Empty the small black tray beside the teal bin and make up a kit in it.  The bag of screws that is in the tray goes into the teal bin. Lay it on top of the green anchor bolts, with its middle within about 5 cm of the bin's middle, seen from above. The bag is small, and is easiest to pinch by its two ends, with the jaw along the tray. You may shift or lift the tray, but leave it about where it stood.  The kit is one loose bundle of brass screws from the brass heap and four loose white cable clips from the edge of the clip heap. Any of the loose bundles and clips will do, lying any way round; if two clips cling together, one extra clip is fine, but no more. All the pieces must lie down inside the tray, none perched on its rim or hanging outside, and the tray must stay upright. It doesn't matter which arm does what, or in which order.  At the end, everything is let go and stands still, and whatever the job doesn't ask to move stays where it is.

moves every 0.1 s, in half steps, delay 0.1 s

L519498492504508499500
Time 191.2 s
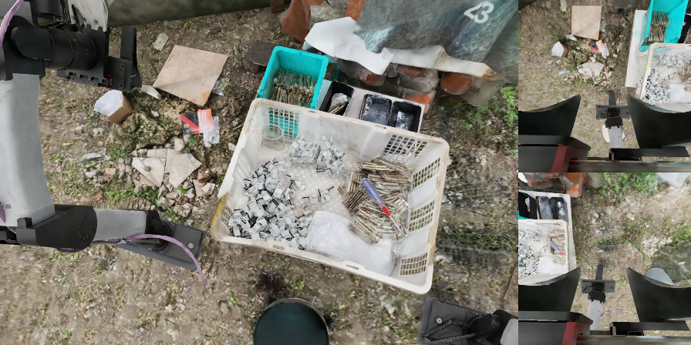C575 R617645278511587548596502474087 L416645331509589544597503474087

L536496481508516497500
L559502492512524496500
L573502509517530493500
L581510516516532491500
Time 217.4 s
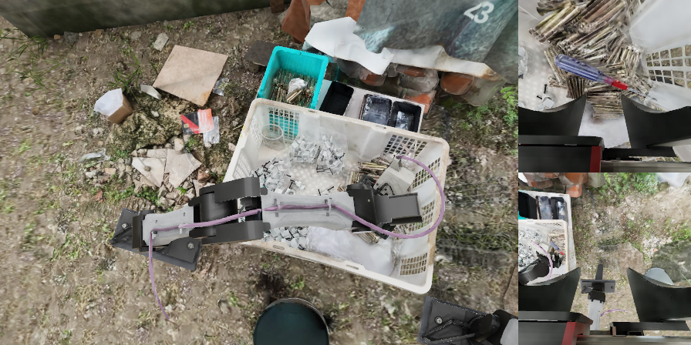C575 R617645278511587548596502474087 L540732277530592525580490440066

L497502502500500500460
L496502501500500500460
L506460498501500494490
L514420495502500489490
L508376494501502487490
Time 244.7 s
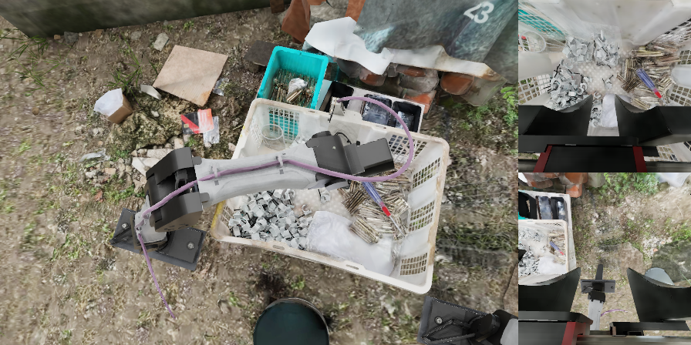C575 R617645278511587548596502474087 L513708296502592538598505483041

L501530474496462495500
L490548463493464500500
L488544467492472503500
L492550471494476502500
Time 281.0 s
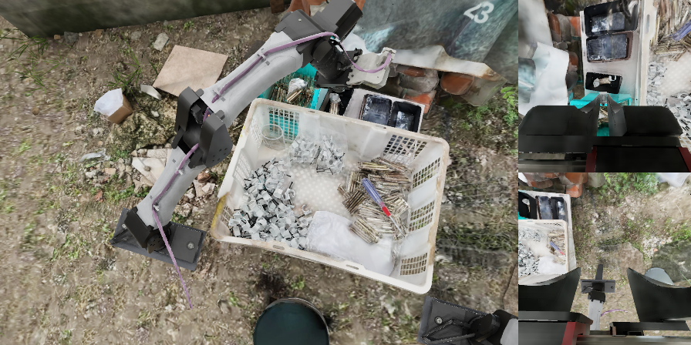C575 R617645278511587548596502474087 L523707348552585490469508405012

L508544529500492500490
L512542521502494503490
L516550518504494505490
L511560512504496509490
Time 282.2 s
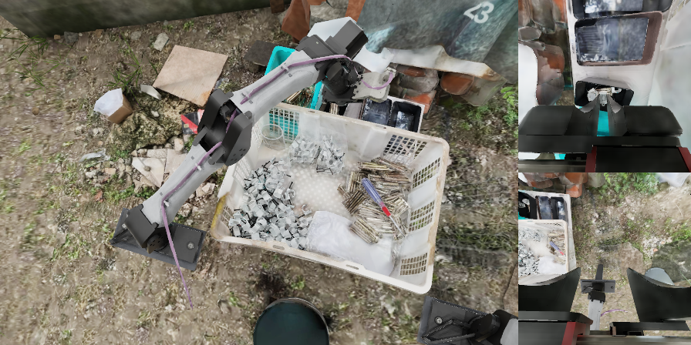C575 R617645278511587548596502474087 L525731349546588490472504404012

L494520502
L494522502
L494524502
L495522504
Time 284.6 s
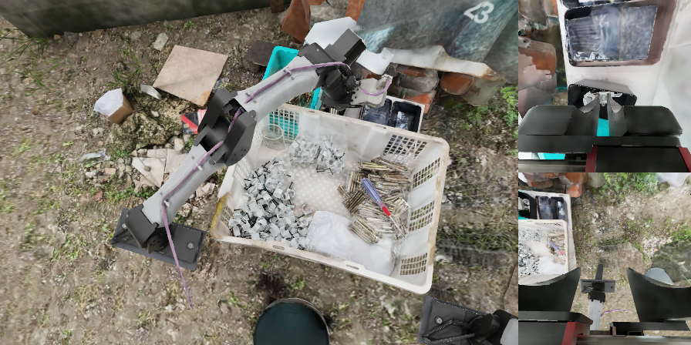C575 R617645278511587548596502474087 L525738349545588489472503404012

L491506509
L494500512504498502514
L493500510504498502514
L493500510504498502512
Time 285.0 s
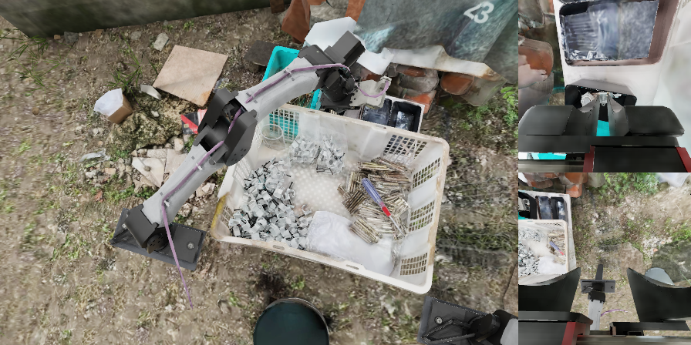C575 R617645278511587548596502474087 L524739348545589489472503404025

L493500510
L494496512
L494496512
L502470513504498499500
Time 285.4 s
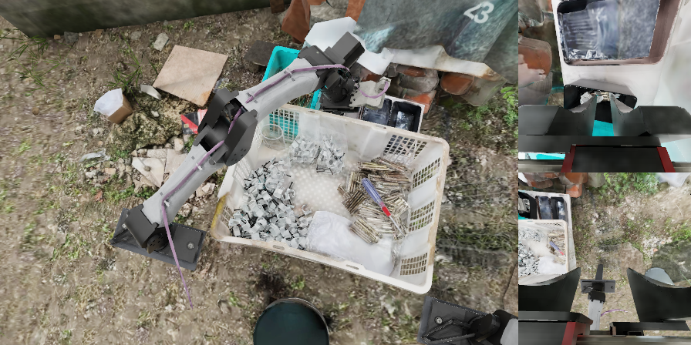C575 R617645278511587548596502474087 L524739348545589489472502404025

L508444514506500495500
L516420518510498493500
L524402522513498488500
L522372526514498485500
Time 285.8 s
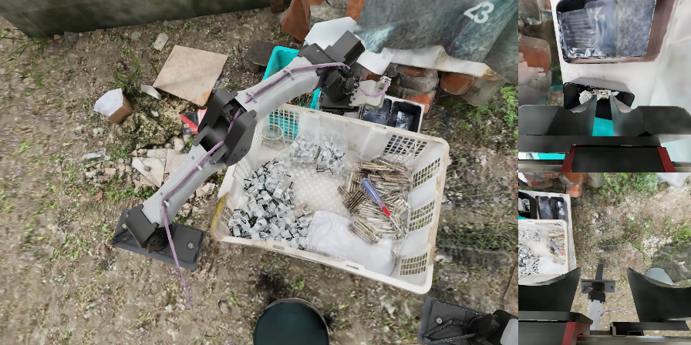C575 R617645278511587548596502474087 L524737348544589489473502404025

L514348527514498485500
L518358529517498483534
L503372532513498481534
L481390528507496485518
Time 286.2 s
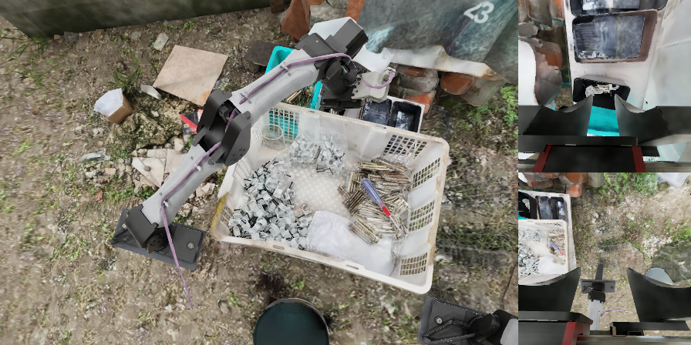C575 R617645278511587548596502474087 L525725349546588491473504404059

L461396531506496488500
L442398539505496489500
L438396547507498490500
L441398545510502490500
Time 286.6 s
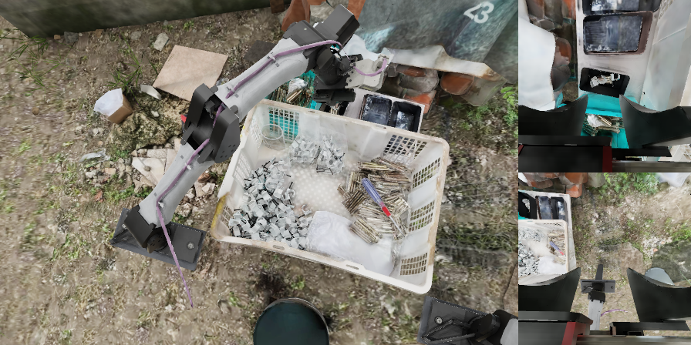C575 R617645278511587548596502474087 L518717353547588492476504403059

L457396543513504488500
L468394541515506487500
L484422529515506489500
L499442523515504489500
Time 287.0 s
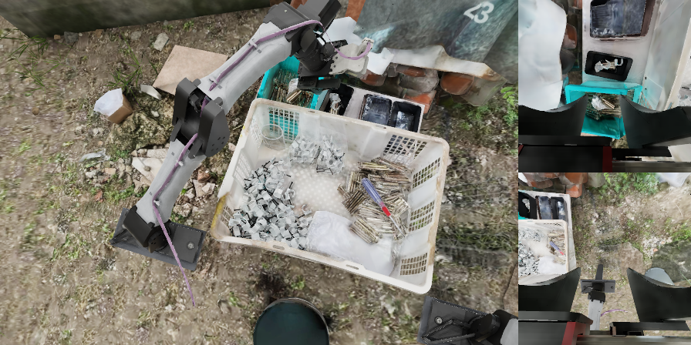C575 R617645278511587548596502474087 L511711357547588493476505403059

L501464512510504493500
L499472506506504495500
L499474506505504496500
L501476504505502496500
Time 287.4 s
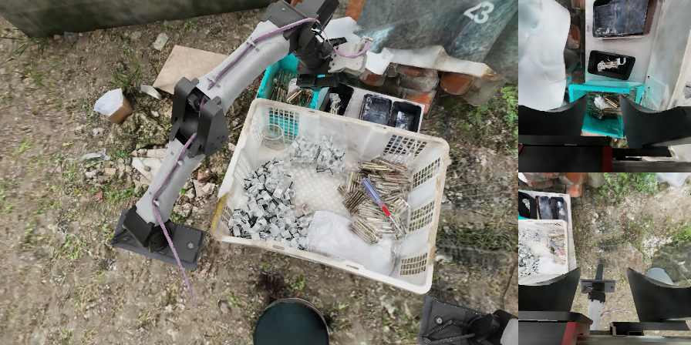C575 R617645278511587548596502474087 L511712358547588493475506403059

L501482504505502496500
L500488503504502499500
L498492501
L498488504
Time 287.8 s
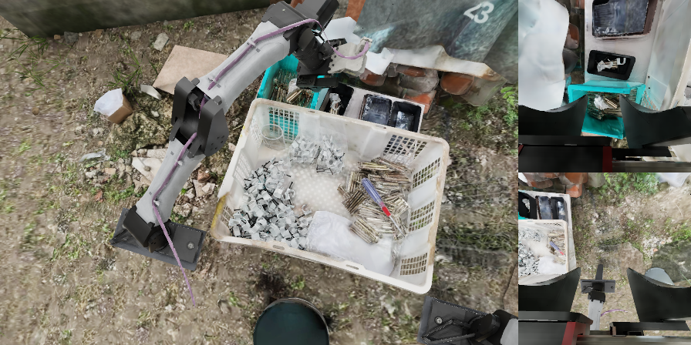C575 R617645278511587548596502474087 L511713357547588493475506403059

L496484505
L499476508
L499474508506502498500
L500474510506502498500
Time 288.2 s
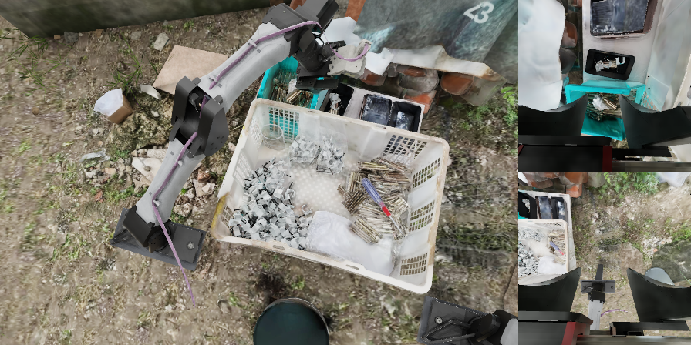C575 R617645278511587548596502474087 L511714357546588492475505403059

L500474510506502498500
L501472512508502497500
L502476513508502497500
L501476512508502497500
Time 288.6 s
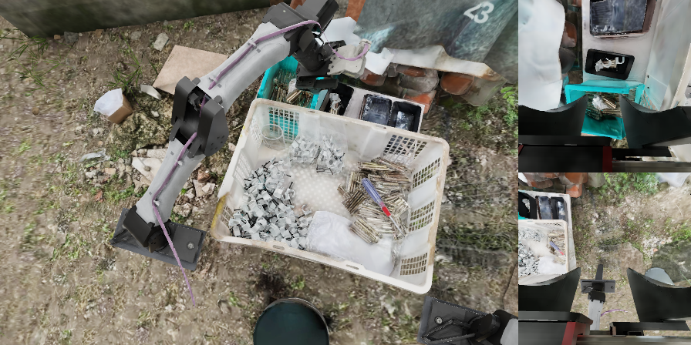C575 R617645278511587548596502474087 L510714357546588492475504403059

L501476512508502497500
L501478512508502497500
L501478512508502497500
L501478512506502498500
L501478512506502498500
L501476512508502497500
L501484512506502498500
L500484510506502498500
L500484510506502498500
L500484510506502498500
L500484510506502498500
L500484510506502498500
L500484510506502498500
L500484510506500498500
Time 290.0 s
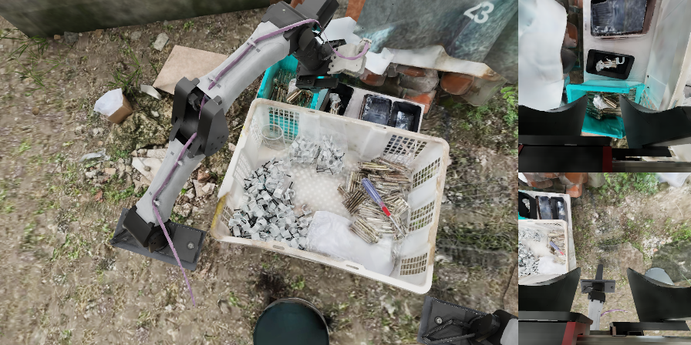C575 R617645278511587548596502474087 L510713357546588492474505404059

L501486509
L502486506
L502486506
L501486504
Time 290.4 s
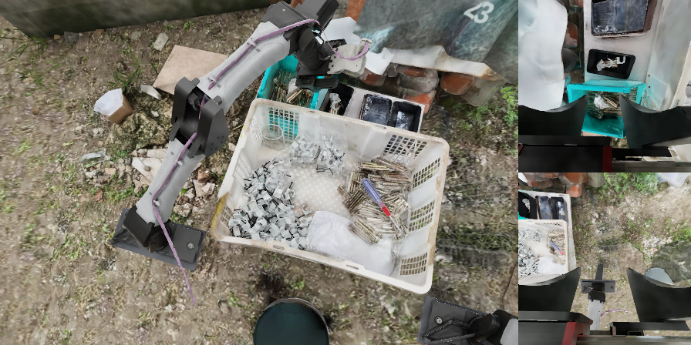C575 R617645278511587548596502474087 L511713358546588493474506404059

L501486504
L501486504
L501486504
L501486504
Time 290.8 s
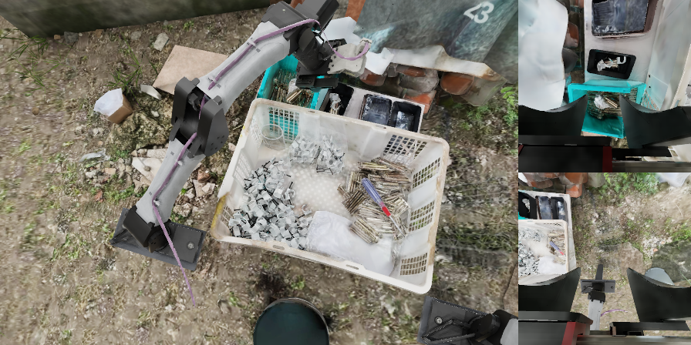C575 R617645278511587548596502474087 L511713358546588493474506404059

L501486504
L501486504
L502486503
L502486503
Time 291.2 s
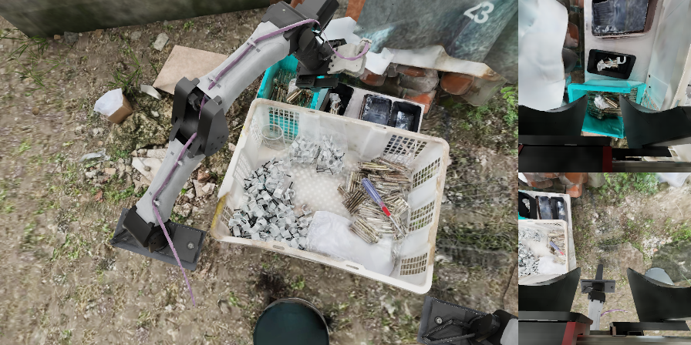C575 R617645278511587548596502474087 L511713358546588493474506404059

L501486504
L501486504
L501486504
L501486504
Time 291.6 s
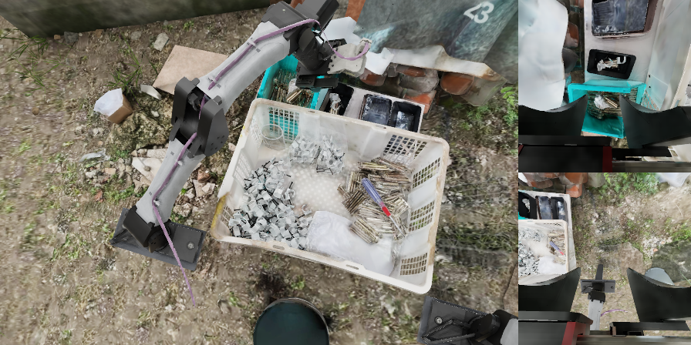C575 R617645278511587548596502474087 L511713358546588493474506404059

L501486504
L501486504
L502486503
L502486503
L501486504
done
